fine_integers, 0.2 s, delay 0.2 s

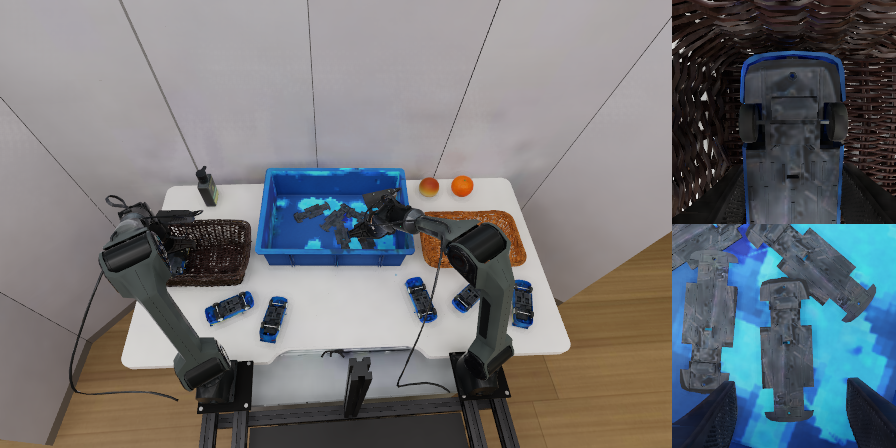R 387 -93 85, 36 9 -93, 25 -97 1, 60. L 339 478 64, 5 -4 -100, -2 -100 3, 49. Camera -192 35 1018, 55 -2 -84, -4 -100 0
38738,-9341,8527,-30185,-3922,-5835,5976,33921,47820,6394,31060,-321,725,4886

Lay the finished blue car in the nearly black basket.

38737,-9341,8534,-30179,-3919,-5847,6076,34395,48129,6693,31205,-330,1166,3870
